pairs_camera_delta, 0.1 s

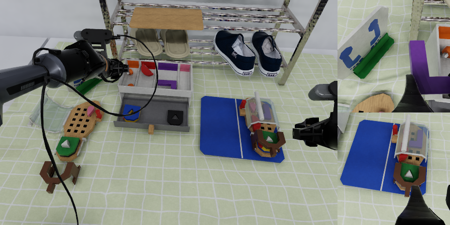R 300 33 470, -4 -2 100, 100 -2 4, 31. L -187 -127 656, -9 -10 99, 100 1 9, 40. Camera 579, 2 -64 -77

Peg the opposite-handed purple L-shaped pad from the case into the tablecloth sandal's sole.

R: position x=+0 y=+0 z=+0 rotation rx=+0.0 ry=+0.0 rz=-0.1 grip=+1 | L: position x=-66 y=+27 z=+4 rotation rx=+3.0 ry=-0.5 rz=+2.6 grip=-40
